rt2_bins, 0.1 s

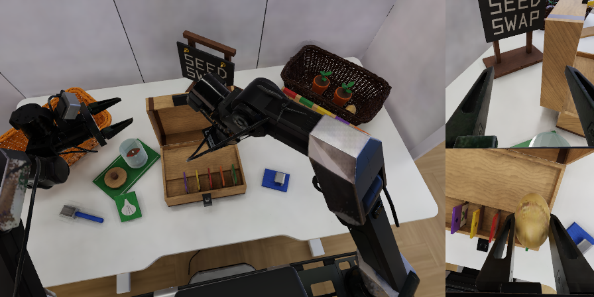R 369 -56 183, 38 9 -92, 24 -97 1, 31. L 483 180 190, 39 -92 -6, -92 -39 0, 70. Camera 45 7 757, 46 -9 -89, -18 -98 0

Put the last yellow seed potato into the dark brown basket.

0 130 122 128 127 130 126 254 128 128 128 128 128 128 71
